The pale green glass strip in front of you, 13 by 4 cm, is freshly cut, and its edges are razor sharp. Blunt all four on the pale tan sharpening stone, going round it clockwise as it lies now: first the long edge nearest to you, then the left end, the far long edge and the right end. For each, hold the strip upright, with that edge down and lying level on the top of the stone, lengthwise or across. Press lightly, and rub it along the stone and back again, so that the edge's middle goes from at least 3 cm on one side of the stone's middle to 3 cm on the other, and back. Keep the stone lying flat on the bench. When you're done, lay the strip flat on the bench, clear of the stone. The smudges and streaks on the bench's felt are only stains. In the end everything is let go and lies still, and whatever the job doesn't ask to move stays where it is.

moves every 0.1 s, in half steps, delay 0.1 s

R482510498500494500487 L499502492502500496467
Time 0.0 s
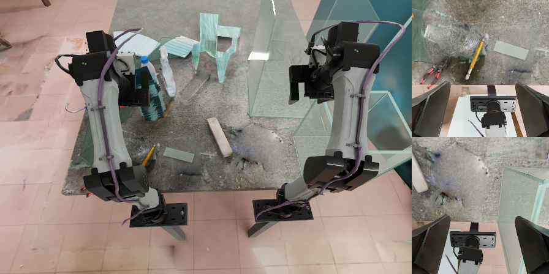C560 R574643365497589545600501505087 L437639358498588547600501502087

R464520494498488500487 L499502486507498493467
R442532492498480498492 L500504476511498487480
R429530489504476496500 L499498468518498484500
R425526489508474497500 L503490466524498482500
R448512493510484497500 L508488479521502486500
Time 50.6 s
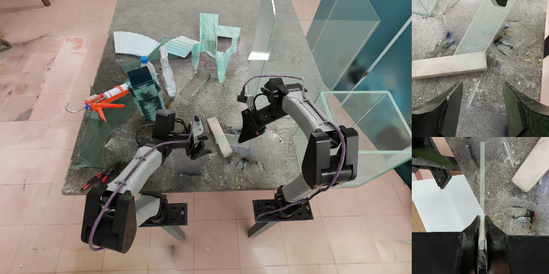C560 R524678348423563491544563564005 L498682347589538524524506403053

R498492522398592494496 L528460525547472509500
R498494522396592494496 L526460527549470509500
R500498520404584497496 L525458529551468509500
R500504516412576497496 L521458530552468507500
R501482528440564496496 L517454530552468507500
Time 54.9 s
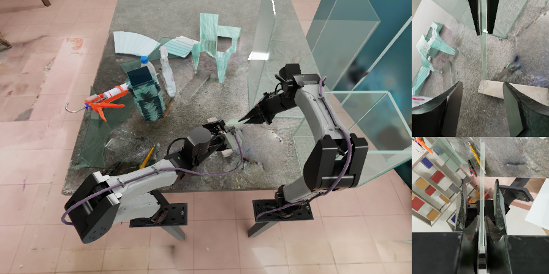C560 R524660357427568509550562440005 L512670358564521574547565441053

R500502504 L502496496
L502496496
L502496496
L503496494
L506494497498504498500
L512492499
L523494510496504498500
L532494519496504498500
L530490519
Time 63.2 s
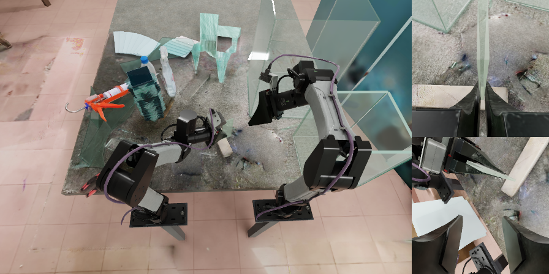C560 R534660356418556511548558565053 L514689362588528538539503408005

R488506495519488512500 L491544489492498499496
R489506493517490512500 L489546487492498499496
R489506491517490512500 L489548487490498501496
R491508491515492512500 L489550487490498501496
R491504491515492510500 L487550487488498501496
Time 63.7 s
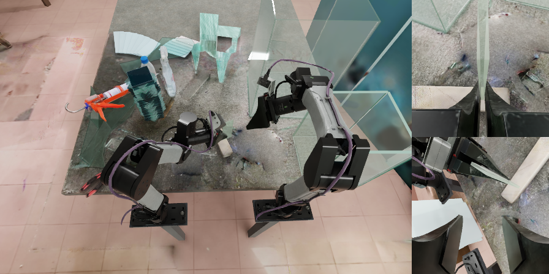C560 R532664356414550509541558571053 L514691362589526538538504408005

R493498493513494507500 L487546485488498501496
R495494493512496505500 L487540485488498501496
R497492492510496503500 L487538485488496501496
R497492490508496503500 L487538485488496503496
R497492490506498503500 L485540484488496503496
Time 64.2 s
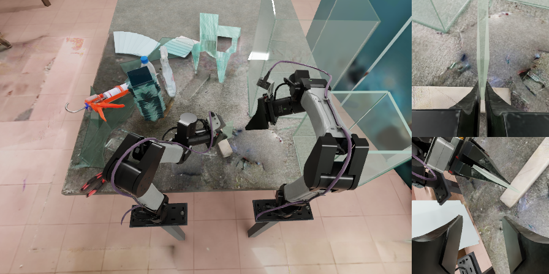C560 R531665357412547510538556574053 L515692362589526538538504408005

R497492490506498503500 L485540484488496503496
R497492488 L485540484488496503496
R497492488 L485540484488496503496
R497494488 L487540485488496503496
R497494488 L487540485488496503496
R497494488 L487534489490496503496
R497494488 L491526493492498501496
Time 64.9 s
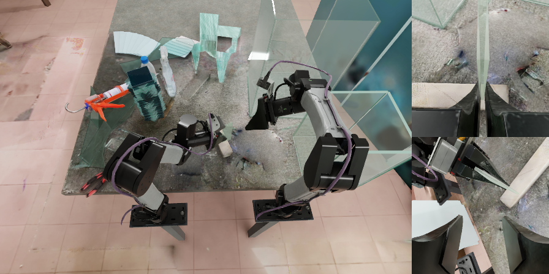C560 R531665357412547510538556574053 L514694361589527537538503408005

R497494488 L491524493492498501496
R499494490 L491524493492498501496
R499496492 L491524493492498501496
R499496494 L491524493492498501496
R499496492 L491524491492498501496
R499496492 L491524491492498501496
R499496492 L491524491492498501496
R499496492 L491526491492498501496
R499496492 L491524491492498501496
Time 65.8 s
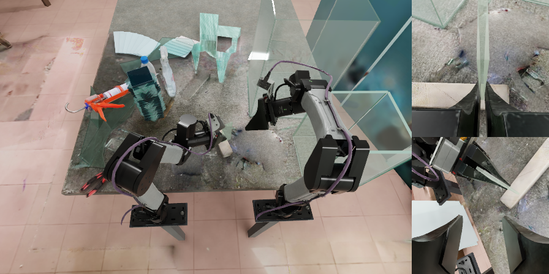C560 R531665356412546510537555575053 L514694362589527538538503408005

R499496492 L493522493492498501496
R499496494 L495516493
R499498494 L494516495
R498500496 L494516495
R500500496 L494516495
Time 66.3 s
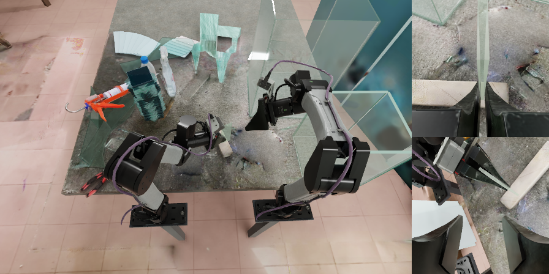C560 R531664356412546510537554576053 L514695361589527538539502408005

L494516495
R500500496 L496538498496496502496
R498500496 L500558500496492502496
R498500496 L498560496494492503496
R500500496 L498540498496492504496
L494528497493492505496
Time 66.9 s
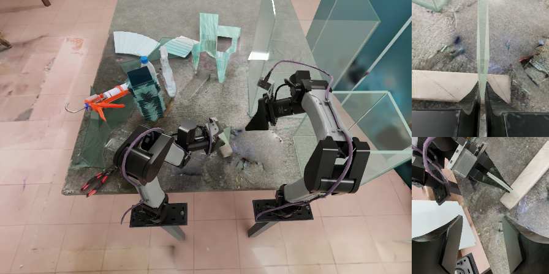C560 R531664356412546510537554576053 L513703361588529538540499408005

R500500496 L493534491489494509496
R498500496 L486532503491490509496
R498500496 L481532514495488512496
R500500496 L477530528495488512496
L474530540495488512496
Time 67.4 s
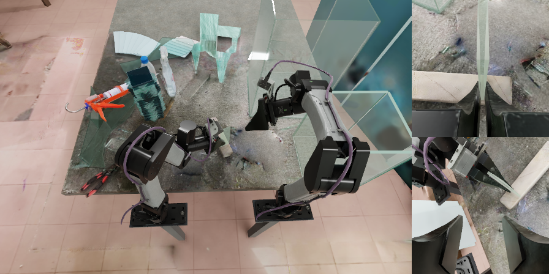C560 R531664356412546510537553576053 L513703361588528539541499409005

L469528553495488512496
R498500496 L466528561495488512496
R498500496 L466530559495490512496
R500500496 L468530555495492512496
L471530553495494512496
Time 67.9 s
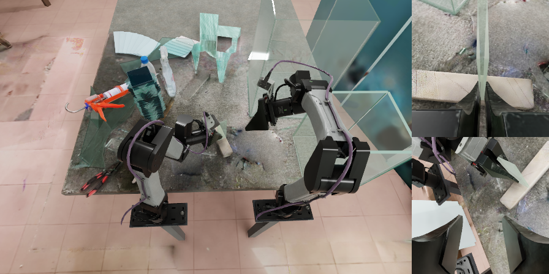C560 R531664356412546510537553576053 L510703369587526541543499410005

R500500496 L471530551493494513496
R498500496 L469530551493494513496
R498500496 L469530549493494511496
R500500496 L471530549493494511496
L471530549493494511496
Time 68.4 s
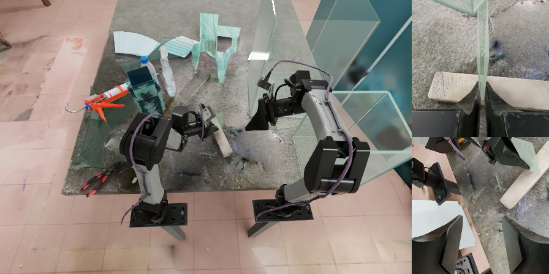C560 R531664356412546510536553576053 L506703378587527542543500410005

R500500496 L471530549491494511496
R498500496 L471530549491494511496
R498500496 L474532542491494509496
R500500496 L477532534491496509496
L487536507487498509496
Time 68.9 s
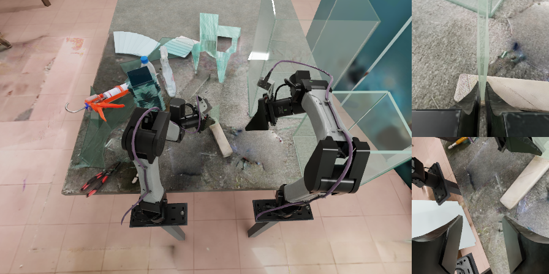C560 R531664356412546510536553576053 L503703388586527543544501410005

R500500496 L497538486483502508496
R498500496 L505542470479502508496
R498500496 L510546459475506506496
R500500496 L513546445473506505496
L514548435471506505496
R500500496 L518548421471506505496
R498500496 L523546412471506505496
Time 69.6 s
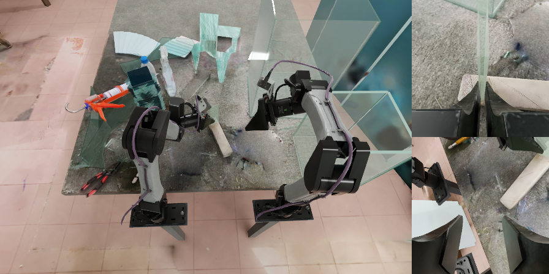C560 R531664356412546510536553576053 L502703388587526542543502410005

R498500496 L528546404469506507496
R500500496 L527546406469506507496
L525546408469504507496
L523546410469504507496
R498500496 L523546410469502507496
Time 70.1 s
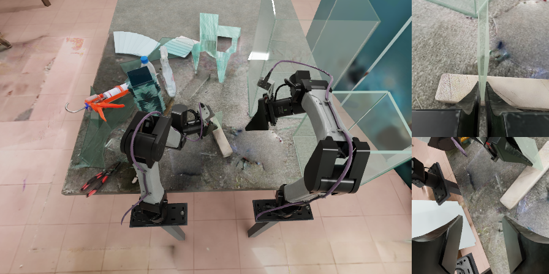C560 R531664356412546510536553576053 L506703379587526541542503409005

R498500496 L521546410469502507496
R500500496 L521546410469502507496
L521548412469502509496
L519548411469502509496
L517548411469504509496
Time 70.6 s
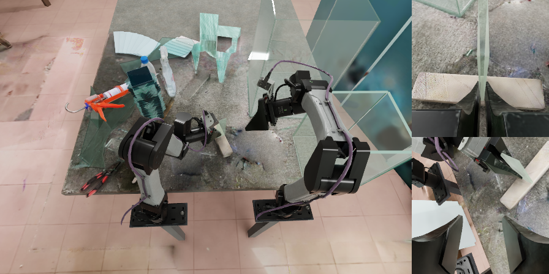C560 R531664356412546510536553576053 L509703371587526541542503409005

L515548411471504509496
L514548417471502509496
L511548427471502509496
L509548433471502511496
L506548436473502511496
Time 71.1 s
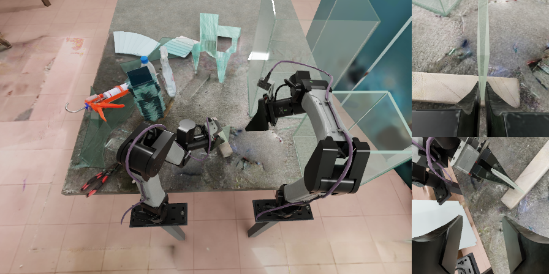C560 R531664355412546510536554576053 L512703363588526541542502409005

L504548438473504511496
L503538452479502510496
L502526464485500507496
L501526466485500507496
L501528466485500507496
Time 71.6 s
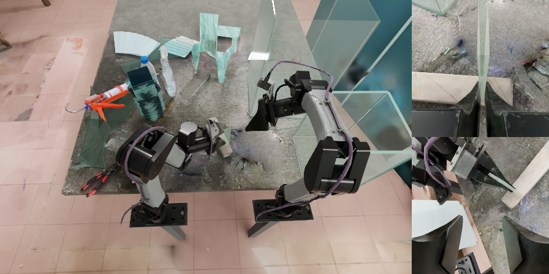C560 R531664355412546510536554576053 L513703361587526541542502409005

L501528468485502509496
L501528470483502508496
L501528470483502506496
L501528470483502508496
L501528468483502508496
L501528470483502506496
L501528470483502506496
L501528470483502506496
L501528470483502508496
L501528470483502508496
L499528470485502507496
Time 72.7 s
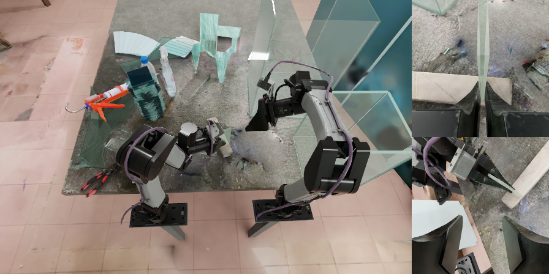C560 R531664355412546510536554576053 L514703361587527542543502410005

L499528472485502507496
L497528474485502507496
L500516482489500505496
L501506490496500504496
R496502500506496501500 L501484490496500504496
R492502497510492501500 L501462488496500504496
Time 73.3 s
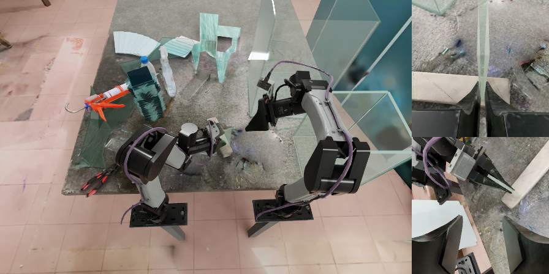C560 R531664355412546510536554576053 L514703360587527541543501410005

R484504494522482504500 L499438486496504502496
R479506490534474505500 L499424490498508500496
R473506487540468506500 L496438481498522498496
R469506487545464508500 L495450471497536494496
R469504487547464509500 L488462461499546492496
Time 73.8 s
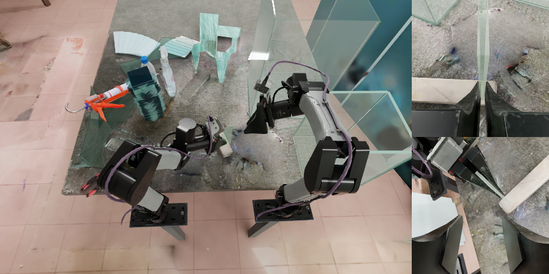C560 R529665354410543507528546584053 L514693356589527537539499408005

R469504487547464509500 L490462455501554490496
R477502490535474508500 L498458464507544489496
R477502490535474508500 L503456470509538489496
R475504486537472508500 L501460474509532491496
R471506485533472507500 L499462486509524493496
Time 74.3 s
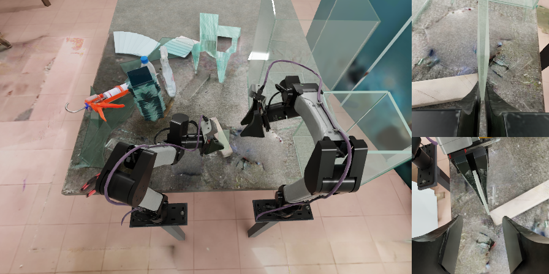C560 R524666353408538499508521597053 L511691349596524513516492402005

R471506485527476507500 L500464496511516493496
R475506487520482504500 L502470500511510495496
R477506492518486504500 L502472504510506497496
R478504496514490503500 L501472508510506497496
R478504502514494503500 L501472508510504497496
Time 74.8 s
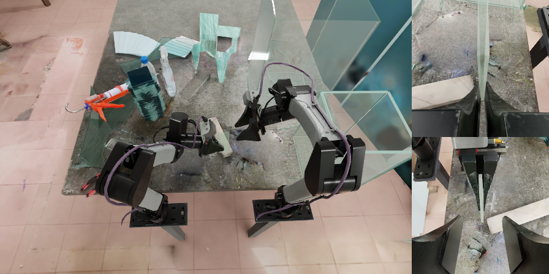C560 R520667350407536492495510599053 L511690347597522507509492401005

R480504504512496503500 L501472508510504497496
R483502506508498503500 L501472510510504497496
R489500507 L501472510510504497496
R491498507 L501472510510504497496
R492500503 L501472510510504497496
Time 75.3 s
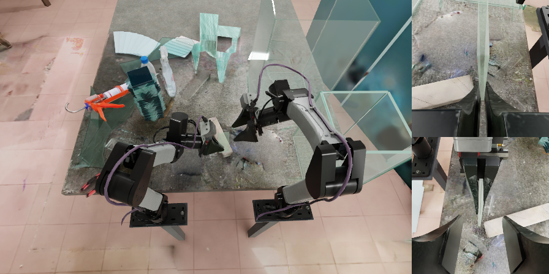C560 R518668350407536492493505600053 L511690347597522507508492401005

R492500503 L501472510510504497496
R492500501 L499476508508502497496
R494498501 L499482506506502499496
R494498501 L499482506
R494500501 L499482506
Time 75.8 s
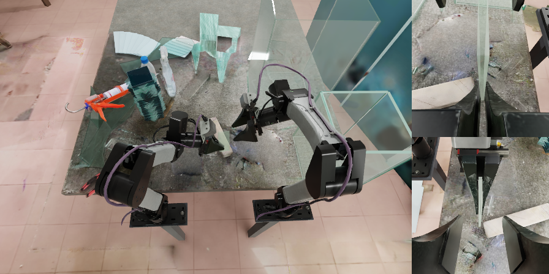C560 R518668350407536492493504600053 L511689348598521506508494400005

R494498501 L499482506506502499496
R494498501 L499480508506502499496
R494500501 L501480508506502497496
R494498501 L501480508506502497496
R494500501 L499480508506500497496
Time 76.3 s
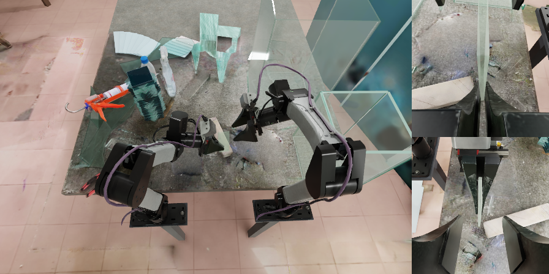C560 R518668350407536492493504600053 L511689347598521506507493400005

R494500501 L501480508506500497496
R494498501 L499482508506500497496
R494498501 L499482508508500497496
R494500501 L501482508508500497496
R494500501 L501482508508500497496
R494498501 L501482508508500497496
R494500501 L501482508508500497496
R494498501 L501482508508500497496
R494498501 L499482508506500499496
R494498501 L499486506
R494500501 L499490506
R494498501 L500494504
R494500501 L500496502
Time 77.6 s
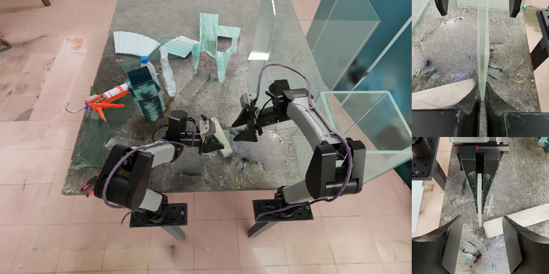C560 R518668350407536492493504600053 L511687348598520507507496400005

R494500501 L500496502
R492504499 L500496502
R490510495 L500496502
R478514494500498502500 L500496502
R468516495
R472510501
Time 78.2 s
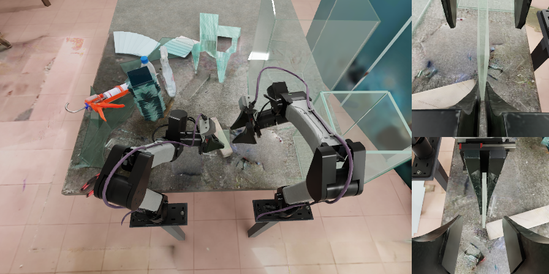C560 R516670348407535491492506600053 L511687348598520507507497400005

R473506507
R475504514506504503500
R473506509
R475506512
R478504516
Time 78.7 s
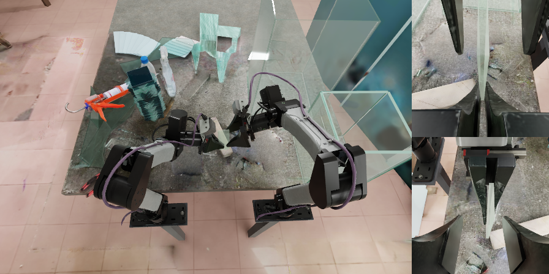C560 R512672347407534489491507599053 L511687348598521506507496400005

R480506516
R484506515504504498500
R488504515504504496500
R494504516506504497500
R498504516506504497486
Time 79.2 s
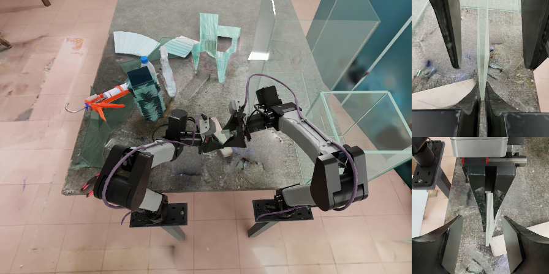C560 R508672347406532489491507599053 L511687348598521506507496400005

R503502514506504497486
R503504514507504495460
R503504514507504495460
R503502514507504495473
R503502506500502496495 L499502508
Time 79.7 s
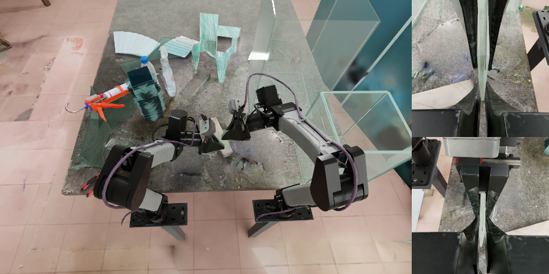C560 R508672348406533490491504600005 L511686347598520504505495400005

R503502506500502496495 L499502508
R503502506500502496495 L499502508
R502502504 L499502508
R502502504 L499502508
R502502504 L499502508
R503502506 L499502508
R503502506 L499502508
R504502504 L499502508
R502502504 L499502506
R502504504 L499502506
R502504504 L500502504
R502504504 L500502504
R502504504 L500502504
R502504504 L500502504
R504504504 L500502504
R504504504 L500502504
R502504504 L500502504
R502504502
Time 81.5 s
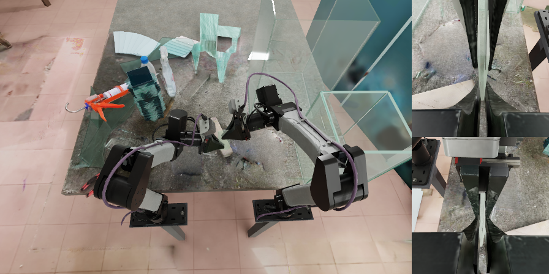C560 R508672348406533491491503600005 L511686348598520505506496400005

R502504502
R502504502
R502504502
R502504502
R502504502
R502504502
R502504502
R502504500
R502504500
R502504498 L500504498
R502504498
R502506498 L500504498498500500514
R502506498 L500504498498502500512
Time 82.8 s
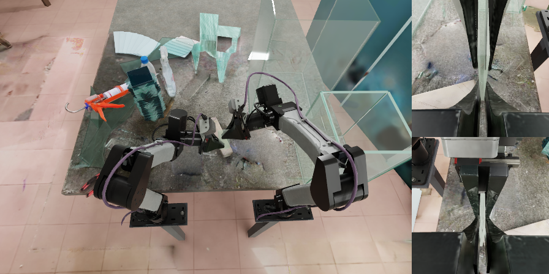C560 R508672349406533491491503600005 L511686348598520506507497400005

R502504498 L500504496498502500509
L501500492
L501500492
L501500492
L501500492498506498514
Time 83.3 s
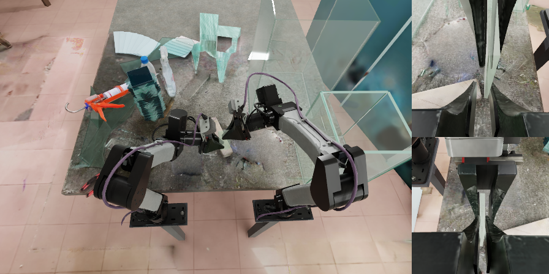C560 R509672348407534491492503600005 L511687349597521508509498400016

L501500492498504498514
L501502490496504498509
R497498506 L501504488496506498500
R497498506 L501504488496506498500
R497498506 L501502488496506498500
R497496506 L479498486496506498524
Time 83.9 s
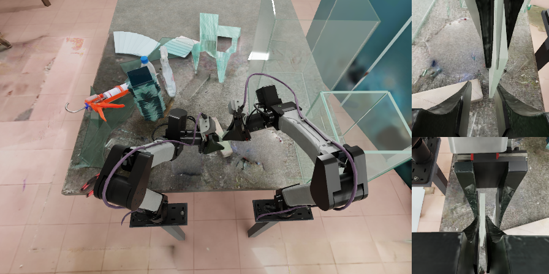C560 R509673348407535490492505600005 L511686350597521509509498400030

R497496506 L455494484496506498524
R497490508498506504496 L436488478496508498514
R499482510493510505496 L433478463496514496500
R499468512481520508496 L457468452489514491500
R500454516477528512496 L482466442477510484500
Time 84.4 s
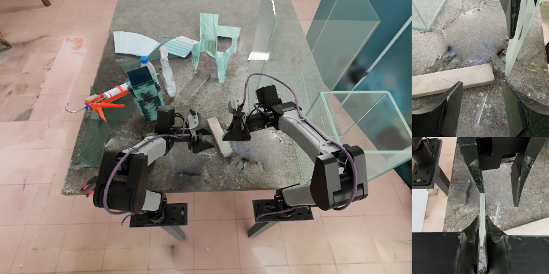C560 R509673347407535490493509599005 L500685354596523516516499401053

R502442520472534517496 L499458434466504479500
R504438520470536521496 L500448440456498474500
R504440520467534525496 L496448441449492471500
R502440520465532527496 L496452443447490469500
R500438518467530529496 L497450447447492467500
